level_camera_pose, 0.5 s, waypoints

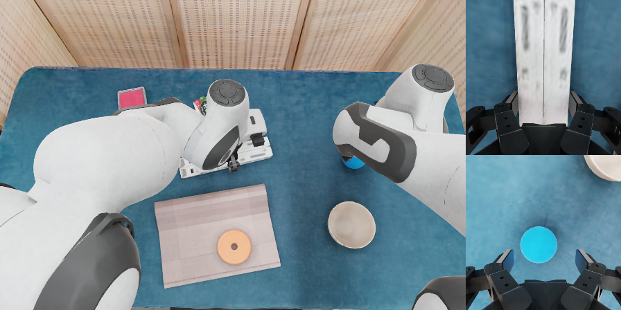R 337 775 316, 0 100 0, -91 0 -41, 79. L -7 849 334, 0 100 0, 24 0 -97, 59. Camera 866, 0 93 37, 100 -1 0
R584694329500600500409500459079 L498712334500600500524500403059

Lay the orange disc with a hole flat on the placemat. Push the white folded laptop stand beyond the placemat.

R586695331500600500409500459079 L498712334500600500524500403019
